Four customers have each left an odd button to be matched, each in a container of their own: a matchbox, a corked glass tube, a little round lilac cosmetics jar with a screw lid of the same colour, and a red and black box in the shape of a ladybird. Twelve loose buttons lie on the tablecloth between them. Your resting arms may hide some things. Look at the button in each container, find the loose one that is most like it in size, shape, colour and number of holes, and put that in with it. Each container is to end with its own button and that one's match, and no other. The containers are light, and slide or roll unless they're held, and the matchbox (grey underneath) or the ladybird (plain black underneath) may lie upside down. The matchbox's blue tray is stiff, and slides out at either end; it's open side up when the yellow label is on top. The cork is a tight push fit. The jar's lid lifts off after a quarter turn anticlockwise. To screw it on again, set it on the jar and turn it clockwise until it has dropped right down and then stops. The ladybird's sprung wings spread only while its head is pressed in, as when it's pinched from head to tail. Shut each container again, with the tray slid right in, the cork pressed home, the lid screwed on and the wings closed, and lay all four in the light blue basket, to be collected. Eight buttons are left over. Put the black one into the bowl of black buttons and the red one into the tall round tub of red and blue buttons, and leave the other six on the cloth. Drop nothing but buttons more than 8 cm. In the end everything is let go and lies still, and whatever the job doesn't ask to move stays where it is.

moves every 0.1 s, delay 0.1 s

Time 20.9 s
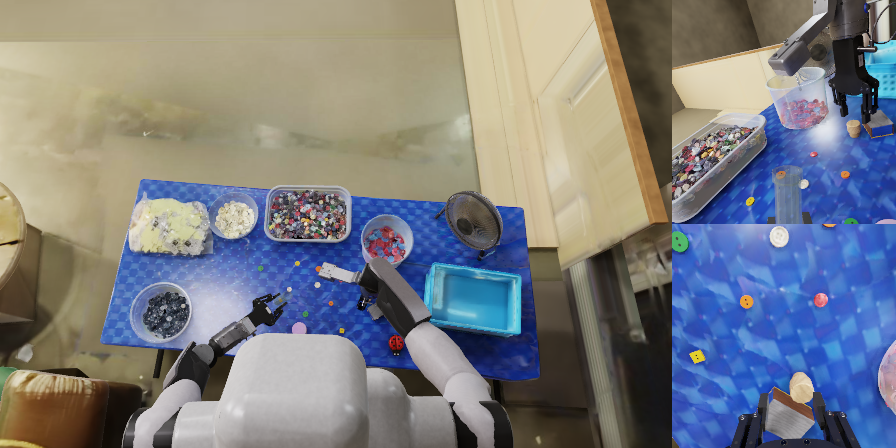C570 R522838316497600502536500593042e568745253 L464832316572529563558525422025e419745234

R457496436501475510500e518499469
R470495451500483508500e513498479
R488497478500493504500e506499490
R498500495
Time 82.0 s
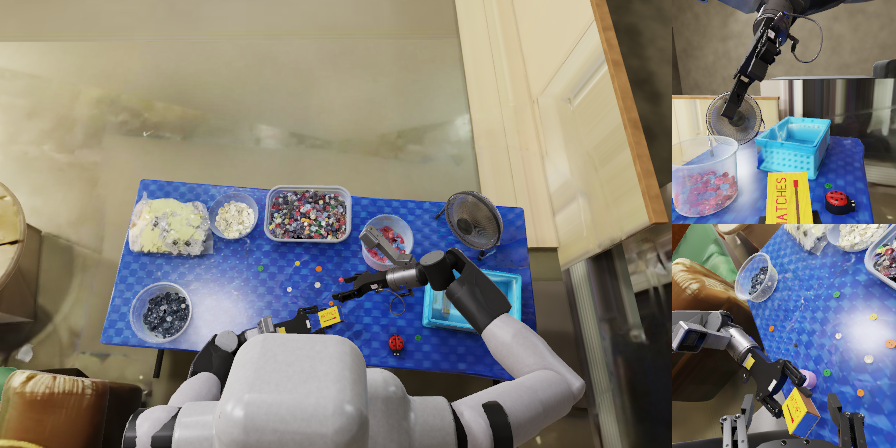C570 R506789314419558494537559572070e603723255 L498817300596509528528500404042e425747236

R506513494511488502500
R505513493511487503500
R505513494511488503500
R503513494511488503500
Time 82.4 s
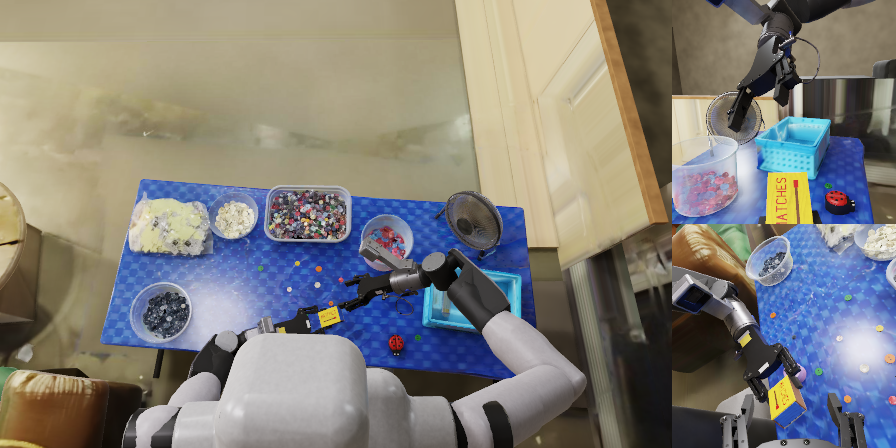C570 R508794311419557489520545587070e603722257 L498817300596509528528500404042e425747236

R503513494511488504500
R502512495511488504500
R503513495512488504500
R502512494512489505500
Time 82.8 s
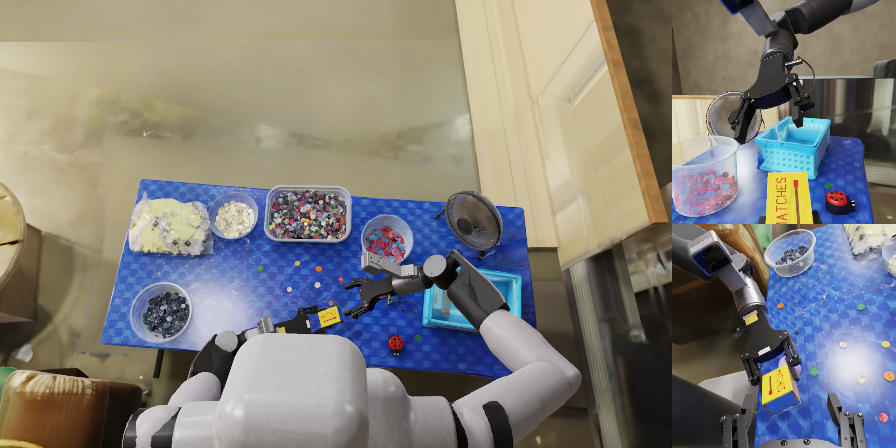C570 R509798308418555484503531595070e601723259 L498817300596509528528500404042e425747236

R503513494511489505500
R501508496506494503500
R500507498505495502500
R501507497508493503500e496500507
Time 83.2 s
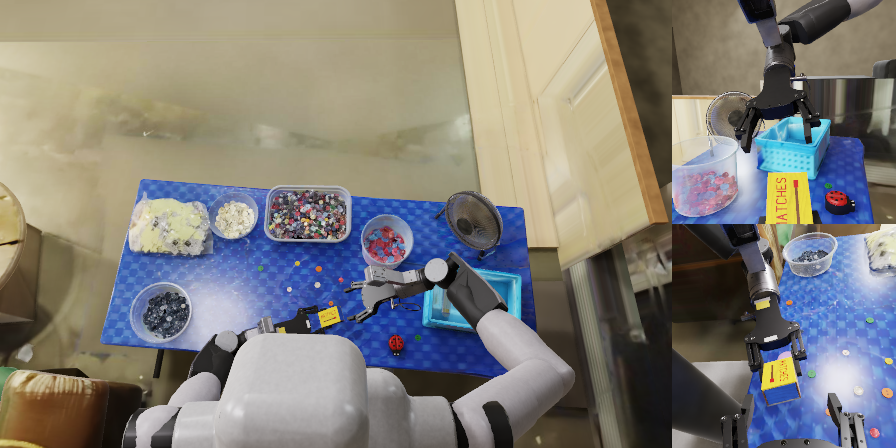C570 R511802306417553480487516598070e599725260 L498817300596509528528500404042e425747236

R501508496507493504500e496500508
R501505499503496502500
R500504499503497501500
R500504499505496502500
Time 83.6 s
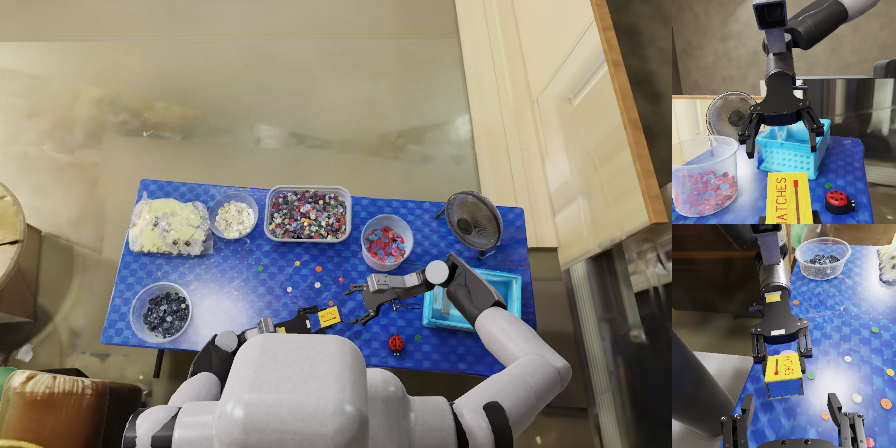C570 R511804305417551478479508597070e598725262 L498817300596509528528500404042e425747236

R500505498504496502500
R500505498504496502500
R500504498505496503500
R500503499503498502500
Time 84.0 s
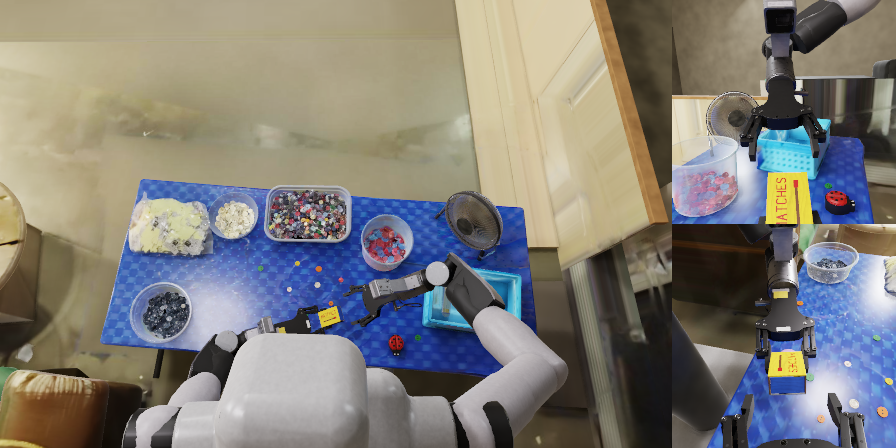C570 R512806304417550476472500596070e597726263 L498817300596509528528500404042e425747236

R499502499
Re500498504
Re500497504
hold
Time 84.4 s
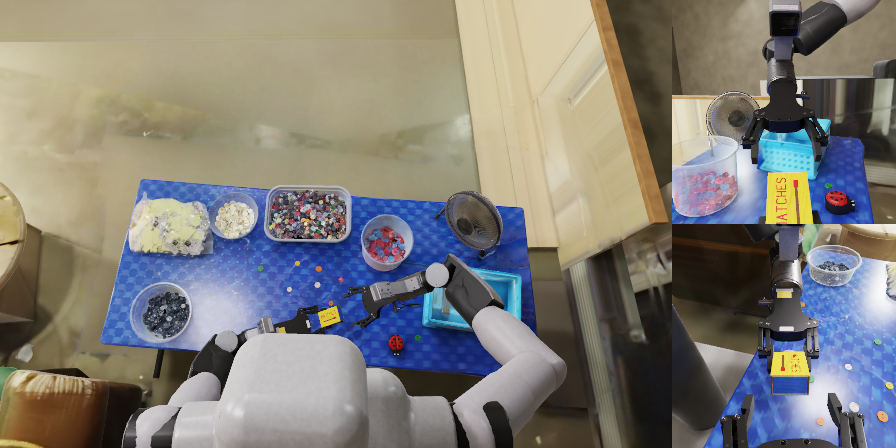C570 R511807303417550476472499596070e596726263 L498817300596509528528500404042e425747236

hold
hold
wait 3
R498502500500500500460
R496503499500500500460
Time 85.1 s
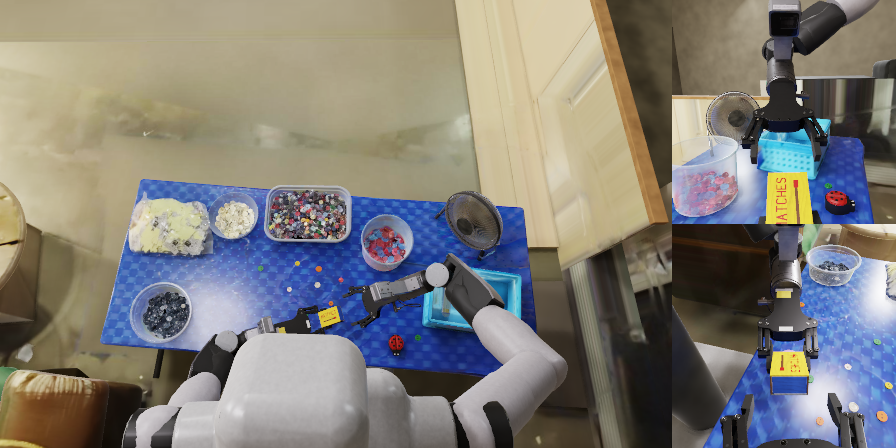C570 R511807304417550476472499596064e597726264 L498817300596509528528500404042e425747236

R494503498500500500460
R493503497500499500462
R493504496499499500474
R493504496499500500491
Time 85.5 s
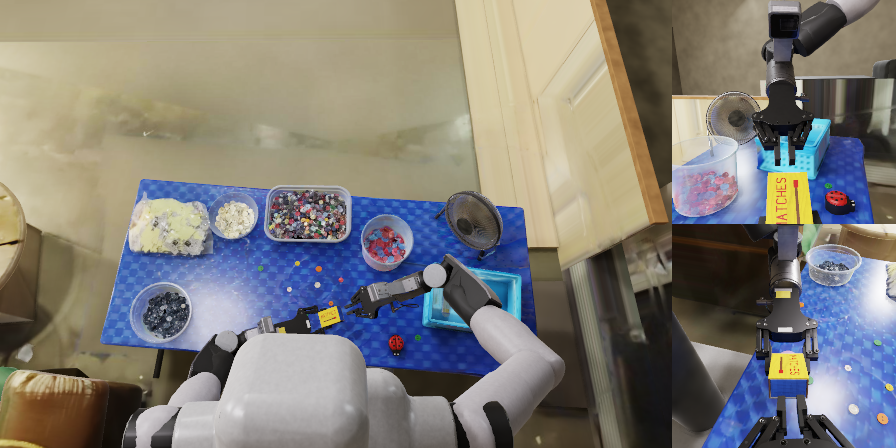C570 R509808303417550476472499596000e595726264 L498817300596509528528500404042e425747236

R493504496
R493505496
R491505496
R490506496
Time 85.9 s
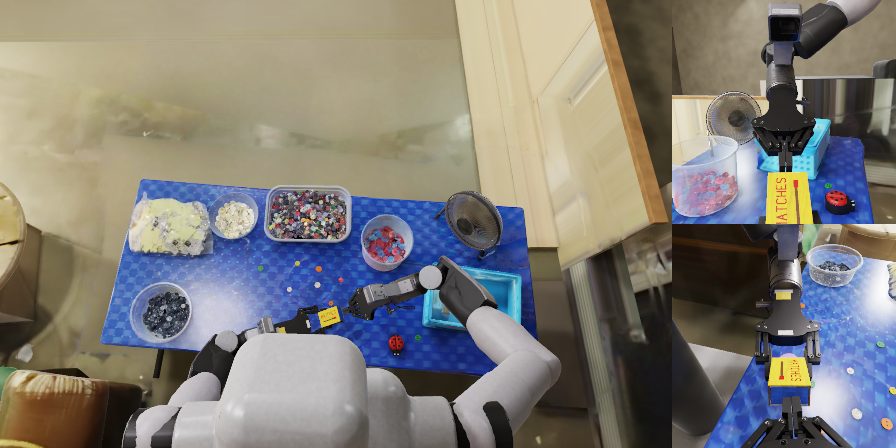C570 R507809303417550476472499596000e594727264 L498817300596509528528500404042e425747236

R489507495
R488507495
R489507495
R489507495
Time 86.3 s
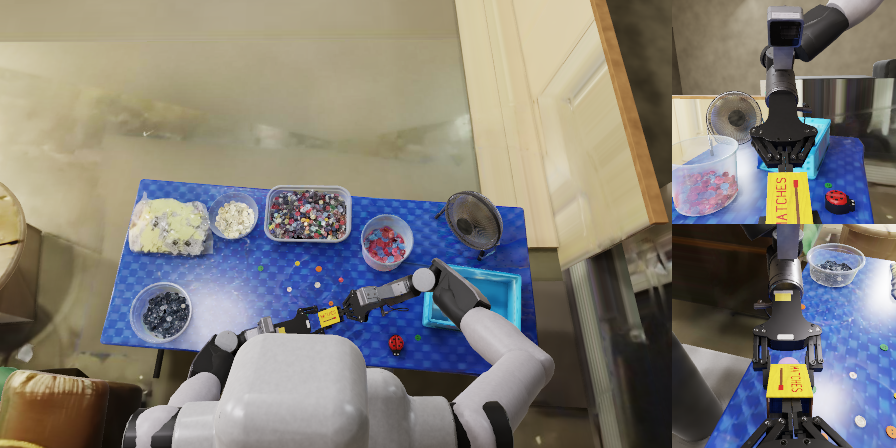C570 R503812302417550476472499596000e592729265 L498817300596509528528500404042e424747236

R492505496
R496503497
R499501498
R499501498
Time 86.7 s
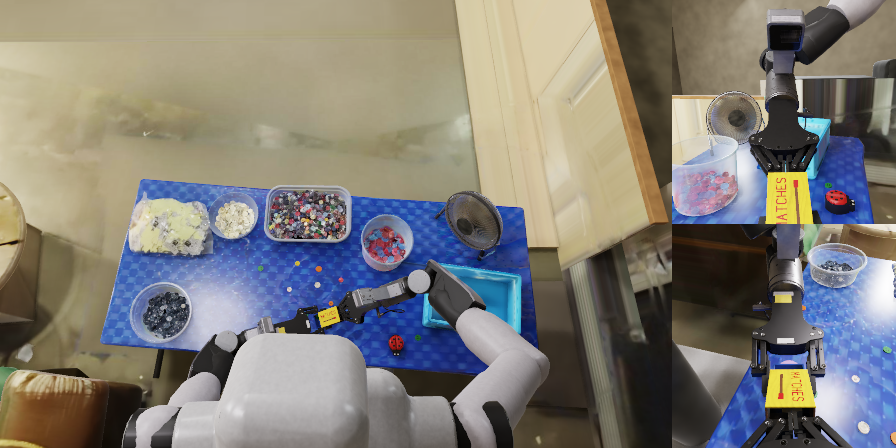C570 R501813301417550476472499596000e592730265 L498817300596509528528500404042e424747236

R511494501
R524486505
R519490505
R506497503
hold
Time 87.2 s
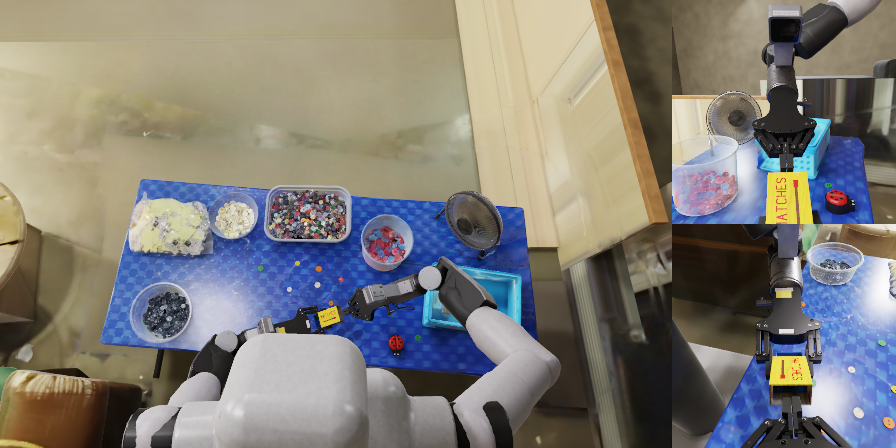C570 R507810303417550476472500596000e595727264 L498817300596509528528500404042e424747236

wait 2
R500499500503500492540
R501498500505500484540
R501495500506499482540
R501495500506499482529
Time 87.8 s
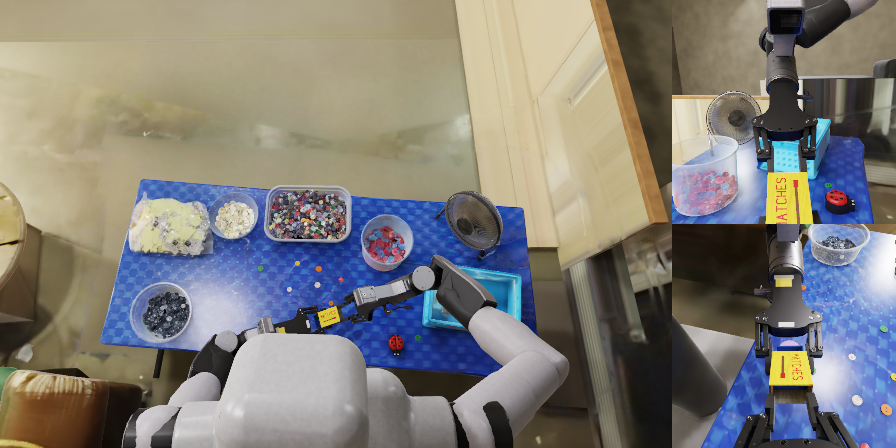C570 R508810303428566479472500596043e598724264 L498817300596509528528500404042e424747236

R501494500506499483516
R501494500506499483506
R501495501506499482500
R500495501506499482500
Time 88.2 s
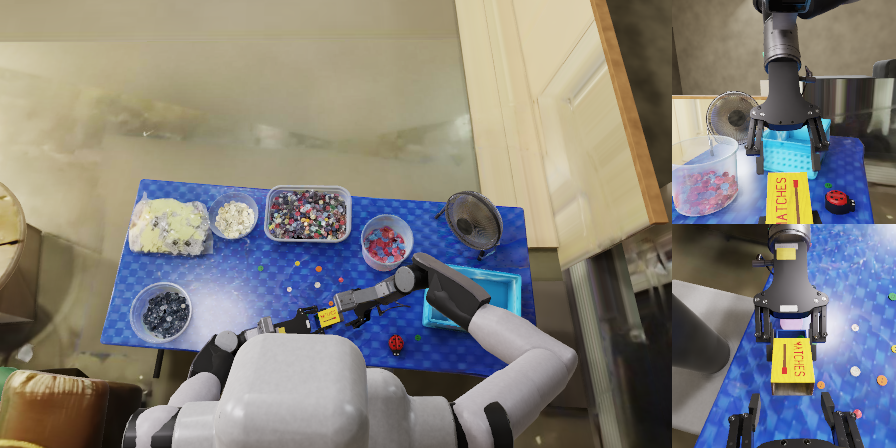C570 R510809303449585485472500596058e600721266 L498817300596509528528500404042e424747236

R494498499506499484500
R489502498505499485500
R488504496504499486500
R489503497504499489500
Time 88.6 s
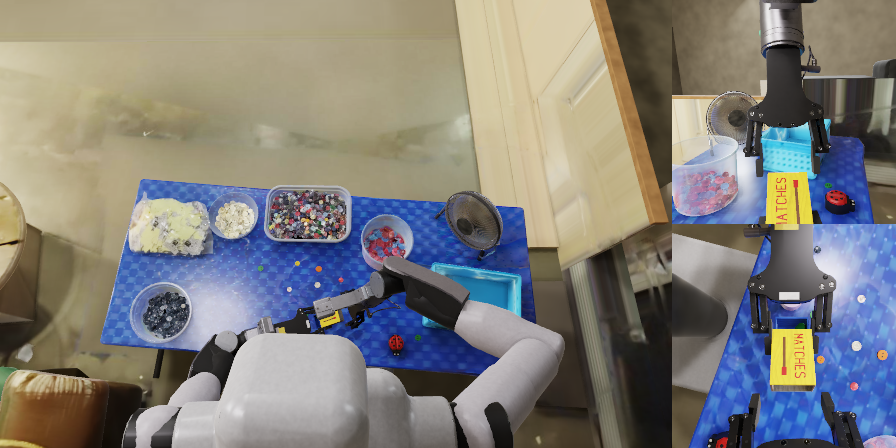C570 R508810303472596492472500596058e595722271 L498817300596509528528500404042e424747236

R491502498503499491500
R494501499502499495500
R495501500502499496500
R498502500502500493500
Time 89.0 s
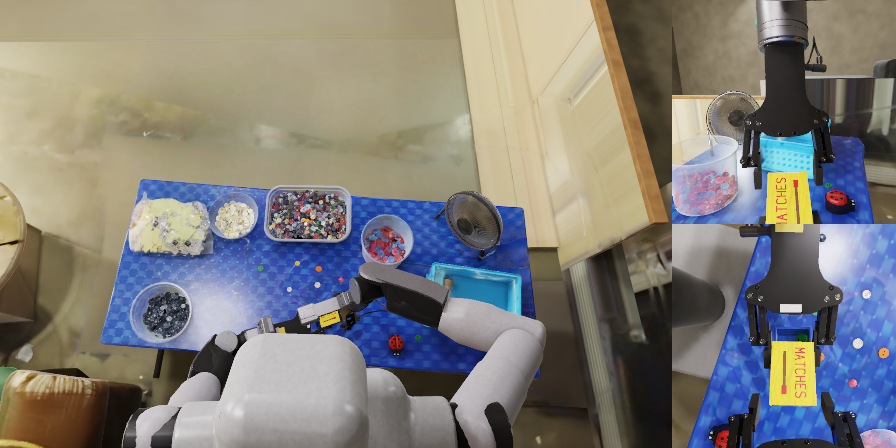C570 R506811302480598494471500596058e590724276 L498817300596509528528500404042e424747236

R495502498502500492500
R494502499503500492500
R495502499502500495500
R497501500
